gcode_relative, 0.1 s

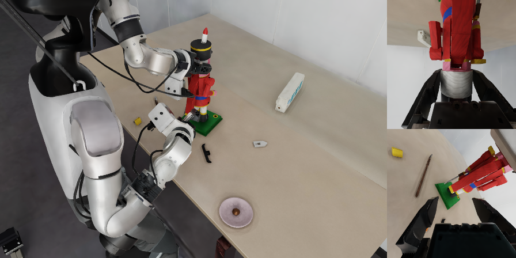R 249 -41 95, 62 71 -35, 66 -22 71, 69. L 335 21 207, 82 27 -50, -32 95 -1, 56. Camera -66 -547 624, 40 61 -69, 83 -56 0

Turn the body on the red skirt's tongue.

T1 G91 G1 X0.0 Y0.0 Z0.0 A0.0 B0.0 C0.0 S69.5
T2 G91 G1 X0.0 Y0.1 Z0.0 A0.0 B0.0 C-2.5 S45.3
